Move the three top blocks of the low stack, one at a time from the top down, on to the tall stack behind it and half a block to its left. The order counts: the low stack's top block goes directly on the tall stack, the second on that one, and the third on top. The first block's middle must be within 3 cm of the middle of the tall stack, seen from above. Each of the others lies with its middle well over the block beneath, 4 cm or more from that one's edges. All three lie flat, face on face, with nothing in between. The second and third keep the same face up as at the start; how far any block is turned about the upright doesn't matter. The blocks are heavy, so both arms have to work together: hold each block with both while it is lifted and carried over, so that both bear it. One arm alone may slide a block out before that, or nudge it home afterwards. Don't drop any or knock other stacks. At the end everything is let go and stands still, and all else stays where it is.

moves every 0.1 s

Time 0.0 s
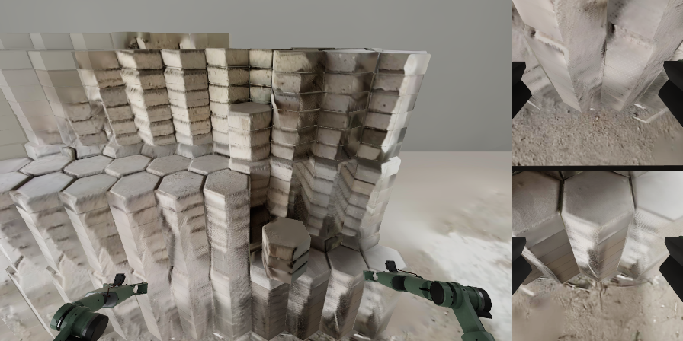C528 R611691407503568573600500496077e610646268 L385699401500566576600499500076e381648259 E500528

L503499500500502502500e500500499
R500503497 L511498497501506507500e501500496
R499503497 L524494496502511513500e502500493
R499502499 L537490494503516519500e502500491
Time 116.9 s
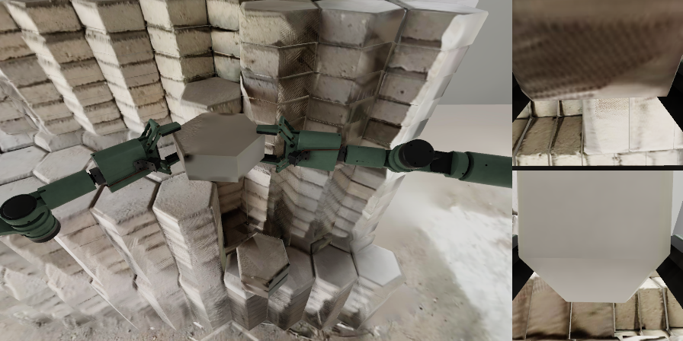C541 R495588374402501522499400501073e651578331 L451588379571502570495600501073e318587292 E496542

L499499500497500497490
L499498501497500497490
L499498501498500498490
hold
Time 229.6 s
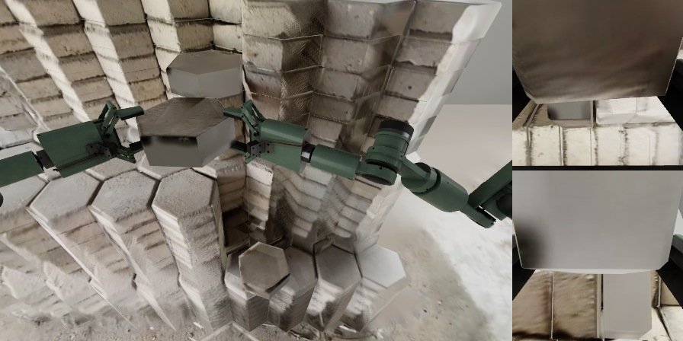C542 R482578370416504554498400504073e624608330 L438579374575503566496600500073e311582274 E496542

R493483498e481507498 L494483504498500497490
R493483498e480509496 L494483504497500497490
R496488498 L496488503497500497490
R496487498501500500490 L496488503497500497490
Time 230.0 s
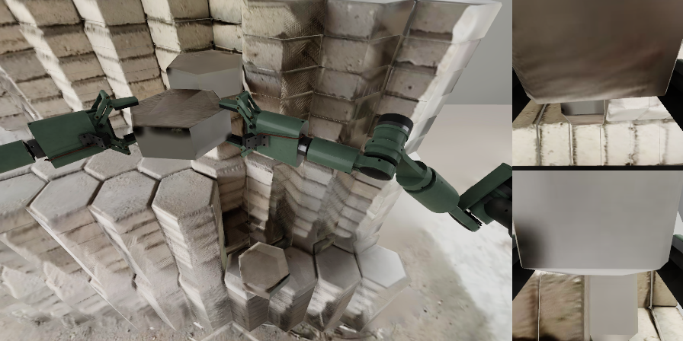C542 R481574370417504555498400504073e617610330 L436574375576504565495600500073e310578274 E496542

R494484499e481505498 L495486504497500497490
R493482498502501500490e477509495 L495483504498500497490
R493483498 L495483504498500497490
R494483498 L494484504498500497490
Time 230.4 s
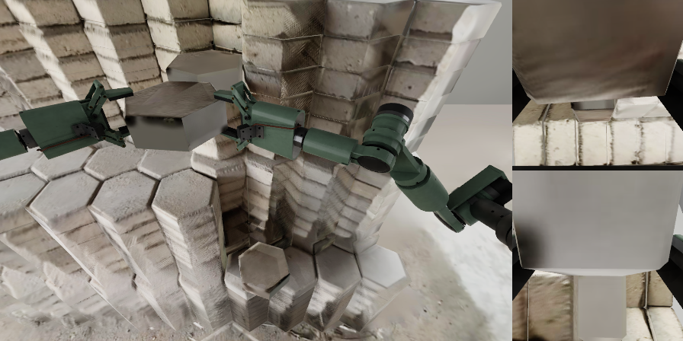C542 R479568370418504557498400504073e610611330 L435569377576504564495600500073e309575275 E496542

R494482498503500501490e480505496 L494482504498500497490
R495487498e481511491 L496488503497500497490
R495488498 L496488503497500497490
R494485498501501500490 L495485503497500496490
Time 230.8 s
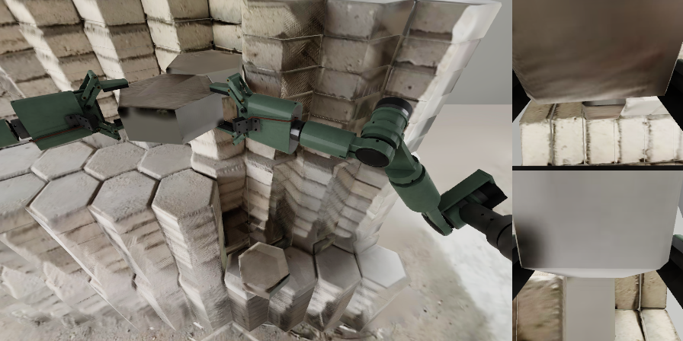C542 R477564370418504557498400504073e604613329 L433565378577504564495600500074e308572275 E496542

R494482498e476501497 L495483504497500496490
R494482498e476504494 L495483504497500497490
R493483498 L495483504497500497490
R493483498502501501490 L494483504497500496490
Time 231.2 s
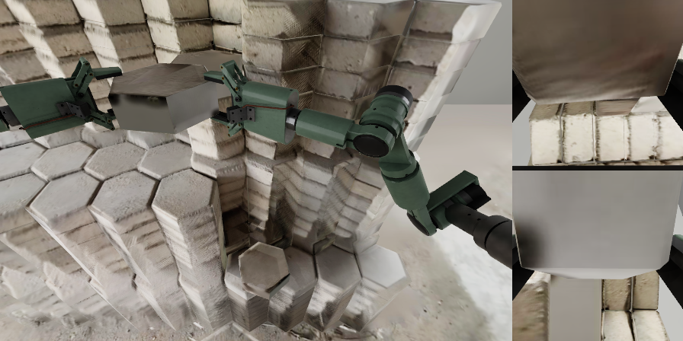C542 R475558370419504558498400504073e595613329 L431559379577504563494600501074e308569275 E496542

R495487499e481503494 L496487503498500496490
R495487499e480504492 L497488503497500496490
R494485499 L495485504496500496490
R494482498501501500490 L495483504497500496490
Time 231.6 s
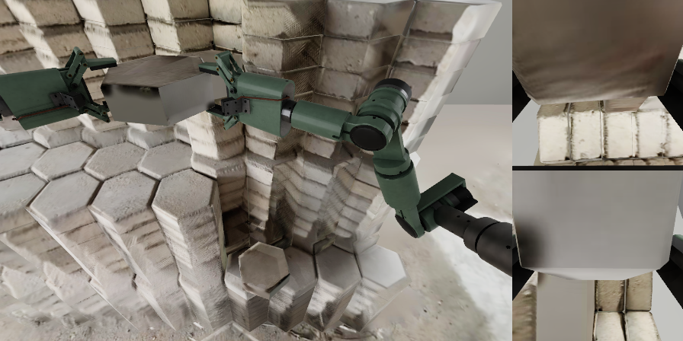C542 R473554370420504559498400504073e588613328 L430555380578504563495600501074e308568276 E496542

R494482498e476497495 L495482503497501496490
R493482498e475501491 L495483504497501497490
R493483499 L495483504497500497490
R495485502502501501490 L496484507497500496490
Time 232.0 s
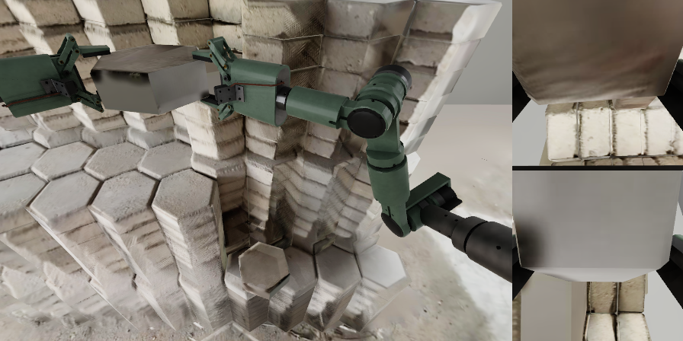C542 R471549371420504560498400504073e579611327 L428549382578504562494600501074e308566277 E496542

R496486503e482499493 L498486510497501496490
R497487504502501500490e480500491 L499487511497501496490
R496486504501502500490 L498486511497501496490
R496488503 L498488508496500496490
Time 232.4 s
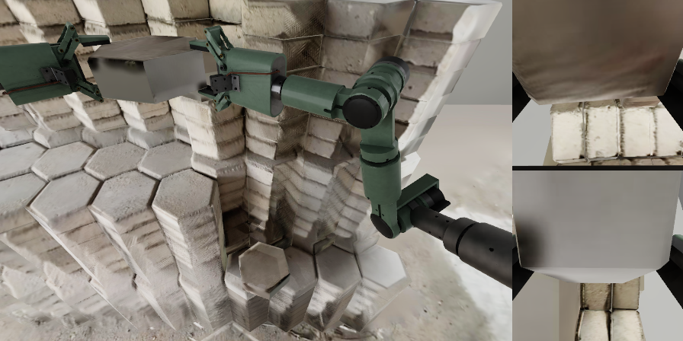C542 R470545373422504562498400504073e573610325 L428546386579504561495600501074e310567281 E496542

R498492504 L500491510497500496490
R500494507502501501490e494504493 L502494513497501496490
R501495508e492505491 L503495514496501496490
R500495507 L503494514497501496490
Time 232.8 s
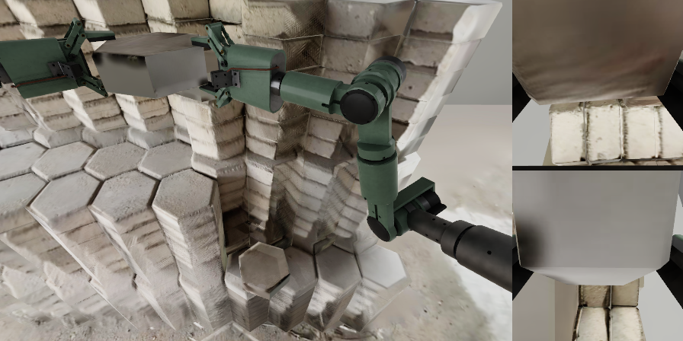C542 R471545376423504563498400504073e571610324 L429546392580504560494600501074e312568286 E496542

R500494508502501500490 L503494514497501496490
R500495507 L502495512496500496490
R501495507502501501490 L502495512496500496490
R501496508e496502495 L503495513497501496490
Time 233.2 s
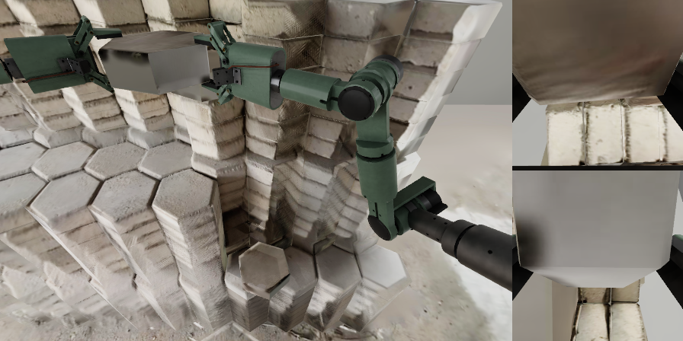C542 R471545380424504565498400504073e571610324 L430546397581504559494600502074e315570291 E496542

R501496508502501500490e494501495 L503495513497501496490
R501495508 L503496514496501496490
R501495508502501500490 L503495514496501496490
R501496508502502500490 L503495513497500496490
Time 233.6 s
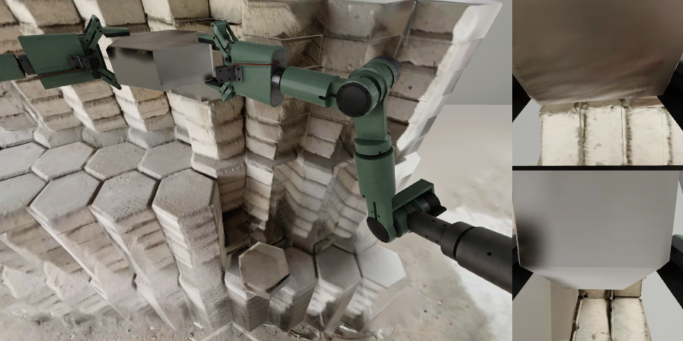C542 R473545384425504566498400504073e571611324 L432546402582504557494600501074e319572296 E496542

R500495505 L502495508497500496490
R500495505 L501495509496501496490
R500495507 L502495513496501496490
R501496509502501500490e497501497 L504495514497500496490
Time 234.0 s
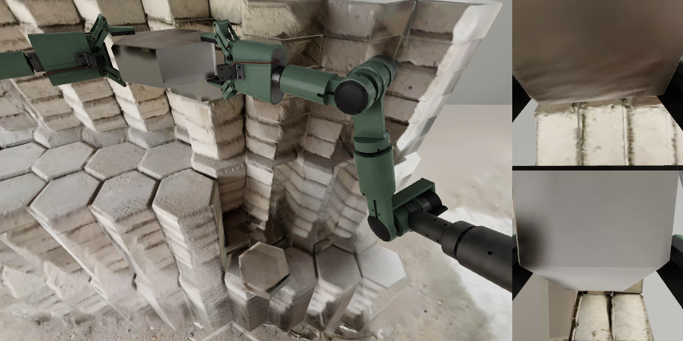C542 R473545387426504567498400504073e571610324 L433546407582504556494600502074e322573300 E496542

R501495509e495501496 L503495514497500496490
R501495508502501501490 L503495513496501496490
R501496508502502501490 L503495513496501496490
R500495504 L502495508497500496490
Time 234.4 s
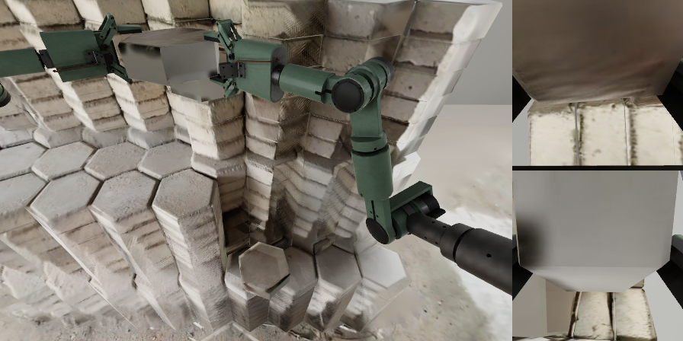C542 R474546391427504569498400504073e570611323 L435547412583504556494600502074e326574305 E496542

R500495505 L502495509497500496490
R500495508502501500490 L502495513496501496490
R501495508 L503495513496501496490
R501495508 L504495513496501496490
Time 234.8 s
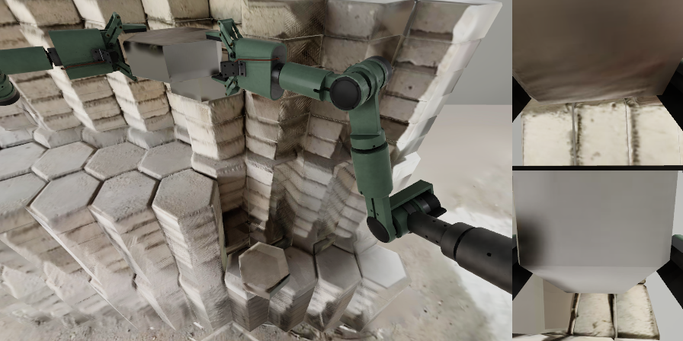C542 R475546395428504570498400504073e571611324 L436547417584504554494600502074e330575309 E496542

R501495509502501500490 L503495514496501496490
R501495509 L503494514497500496490
R500495504 L502494508497500496490
R500495505502501500490e496500497 L502495508496501496490
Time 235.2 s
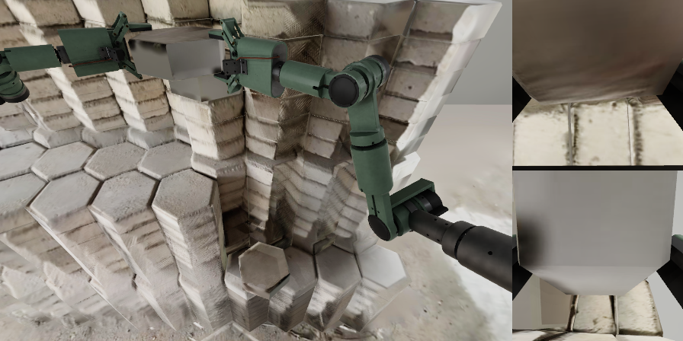C542 R476546398429505570498400505073e571610324 L438548422584504554494600502074e334575312 E496542

R500495507e495499497 L502495512496501496490
R501495508502502500490 L503494514497500496490
R501495508503502500490 L504494513497500496490
R500495508 L503495512496501496490
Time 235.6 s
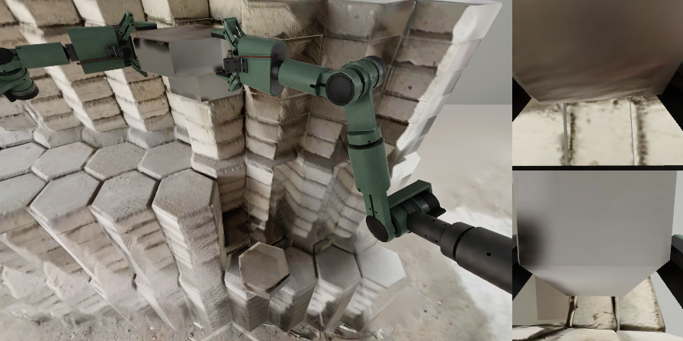C542 R477547402431504572498400504073e570610324 L439548427585504553494600502074e339575316 E496542

R500495507 L502495511496501496490
R501495506502501500490 L502494510496501496490
R501494505 L502494509496500496490
R500494504 L502494508497500496490
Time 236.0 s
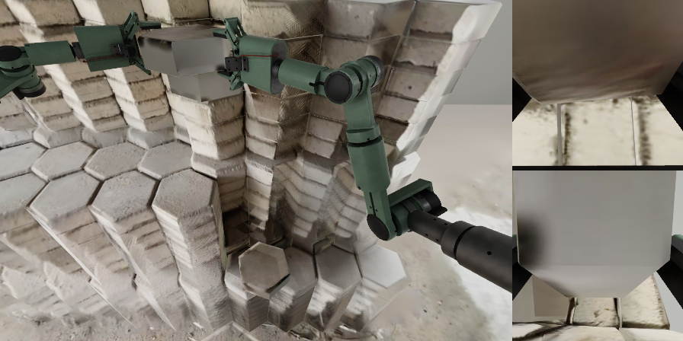C542 R477547405432504573498400505073e571610324 L441549431586504552494600502074e343574320 E496542

R499495504 L501494507497500496490
R500494504502501500490 L501494507496500496490
R500494503 L501494506496500496490
R499495502 L501494506496500496490
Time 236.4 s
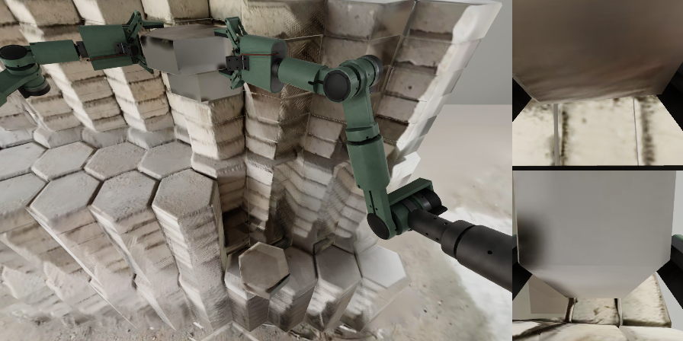C542 R478547407432505574498400505073e571609325 L442549433586504551494600502074e346574322 E496542

R499495502 L500494505496500496490
R500494502 L500493505497500496490
R499494502e495500497 L500494505497500496490
R499494502502501500490e494500497 L500494505496500496490
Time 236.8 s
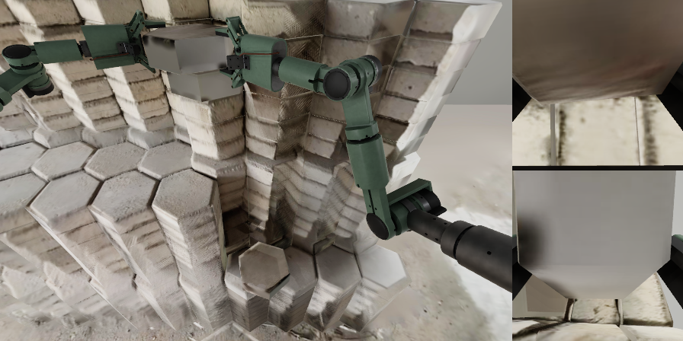C542 R478547408433505574498400505073e570609324 L442549435586504551494600502074e348574323 E496542

R499495501 L501494504496500496490
R499495502 L501493504497500496490
R499494502 L500494505497500496490
R500494502 L500494505496500496490
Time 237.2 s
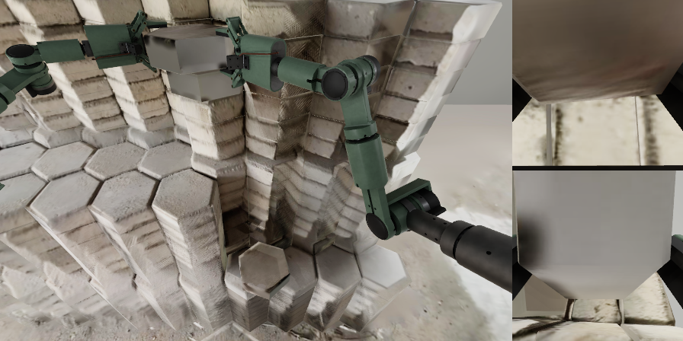C542 R478548409433505574498400505073e570609324 L443549437586504550494600502074e350573324 E496542

R500494501 L500493504496500496490
R499494501 L500493505496500496490
R499495502502501500490 L500494504496500496490
R499495500 L500494502497500496490
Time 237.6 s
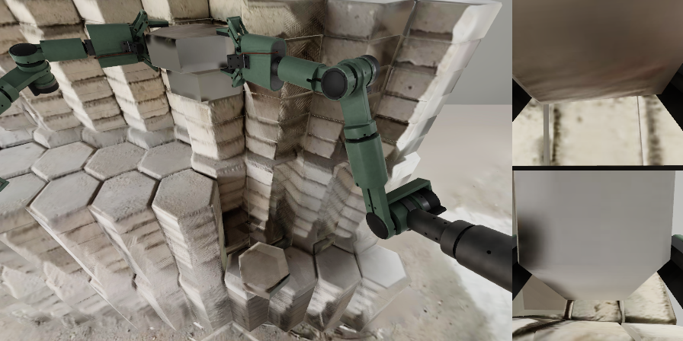C542 R478548410434505575498400505073e570609324 L443549439586504550494600502074e352572325 E496542

R499494499 L499493501497500496490
R499494499 L499493501496500496490
R499494499 L499494501496500496490
R499494499 L499494500496500496490
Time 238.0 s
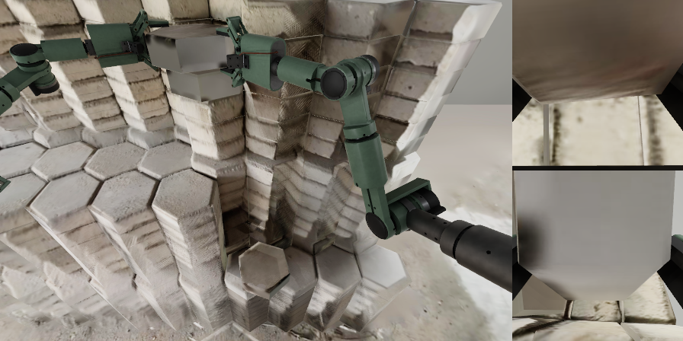C542 R478547410434505575498400505073e570609324 L443549439587504550494600502074e352572326 E496542

R499495499 L499493500496500496490
R499495499 L499494500496500496490
R499494499 L499494500496500496490
R499494499 L499493501496500496490
R499496500 L499494500496500496490
R499496500 L499494500497499496490
R500495499 L499494501496499496490
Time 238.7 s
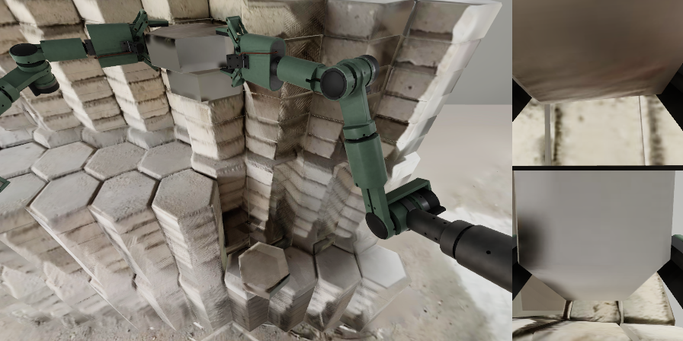C542 R478547410434504575498400504073e570609324 L443549439586504550494600502074e352572326 E496542

R500496499 L499494501496500496490
R499496500 L499494500496500496490
R499496500 L499494500496500496490
R500496499 L499494500496500496490
R500496499 L499494500496500496490
R499496499 L499494500496500496490
R499496500 L500495500497500497490
R500496500 L500495500497500497490
R500496500 L499496500496500497490
R499497499 L499496500496500497490
R500497499 L499495500497500497490
R500497500 L499495500497500497490
R500497500 L500496500496500497490
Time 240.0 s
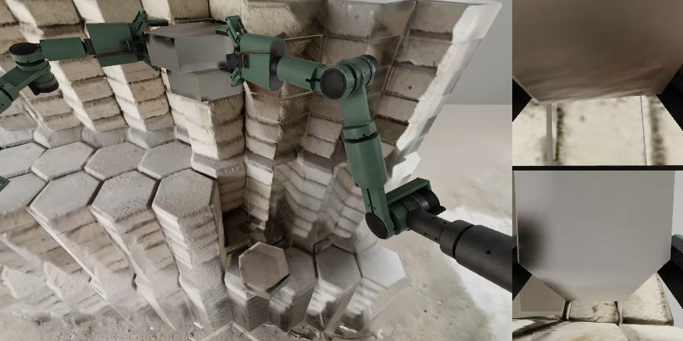C542 R478547410434504575498400504073e570609324 L443548439587504550494600502074e352572326 E496542

R500497500 L499496501496500497490
R500497500 L500496500497500497490
R500497500 L500497500497500497490
R500498500 L500497500497500497490
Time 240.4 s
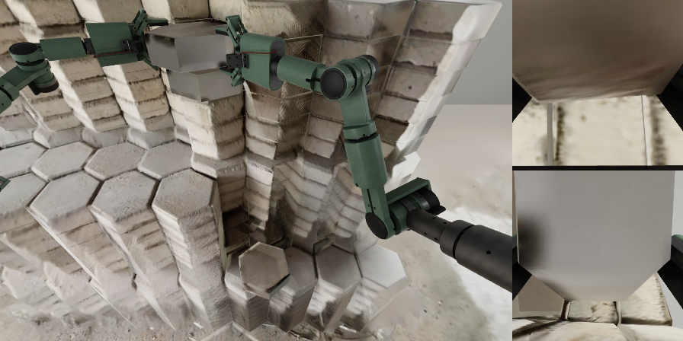C542 R478547410434504575498400503073e570609324 L443548439587504550495600502074e352572326 E496542

L499497500498500498490
L499497500498500498490
L500496500498500498490
L500497500497500498490
L500497500497500498490
L500497500498500498490
L499497500498500498490
L499497500498500498490
R498502499 L499501499498500498490
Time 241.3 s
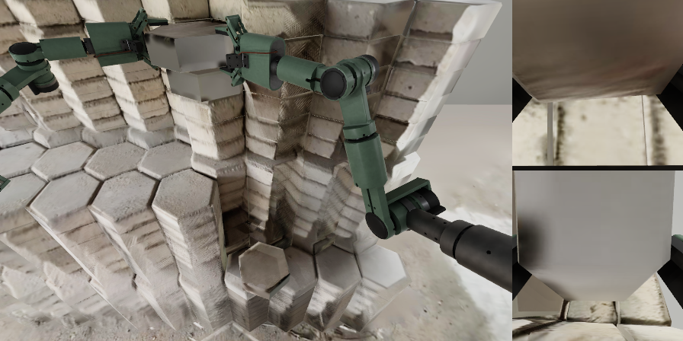C542 R478547410434504575498400503073e570609324 L443548439587504550495600502074e352572326 E496542

R497505499 L498504499498500498490
R498506499 L497504499497500498490
R498505499 L498503499498500498490
R499504499 L499503499
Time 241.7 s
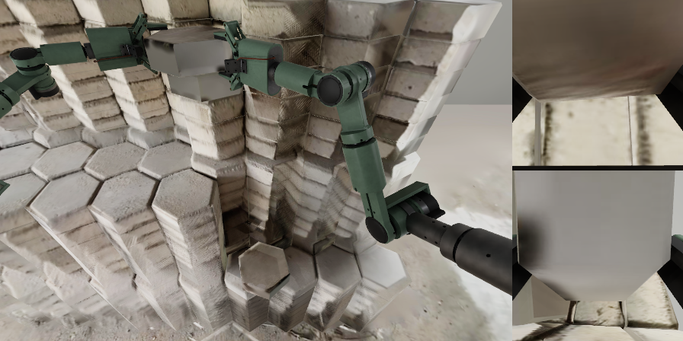C542 R477549410434504575497400503073e570611323 L442551438587503550495600502074e352574325 E496542

R500504500 L499503500
R500505501 L499502500497500498490
R500504500 L500503500497500498490
R500502500 L500501501497500498490
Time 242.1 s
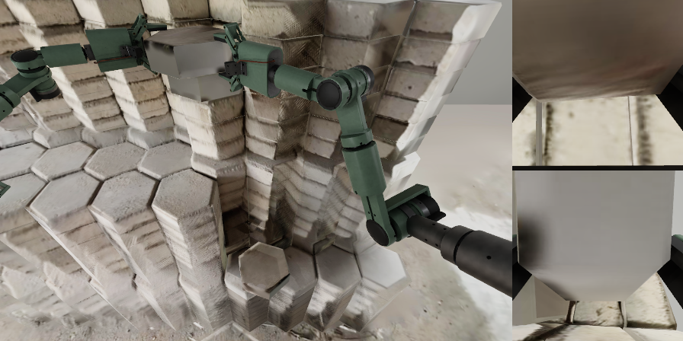C542 R477550409434502575497400501073e570612322 L442551438587502550496600503074e352575325 E496542

R500504501 L500502501497500498490
R500505501 L499503501497499498490
R500506501 L499504501
R500506501 L500505501
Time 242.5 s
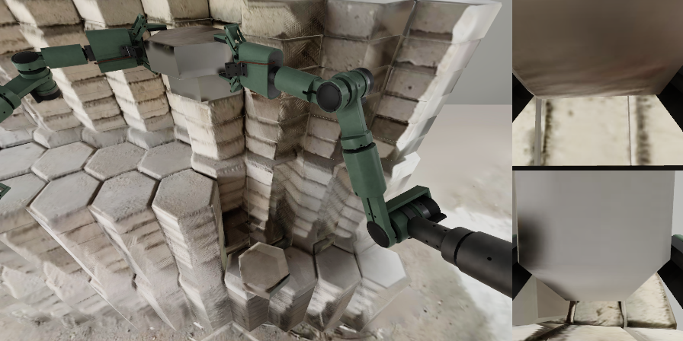C542 R477550409433501575498400500073e571613322 L442551438586501550498600501073e351575324 E496542

R500506501 L500504501
R500507501 L500505501
R501507501 L500506501
R501508501 L500507501
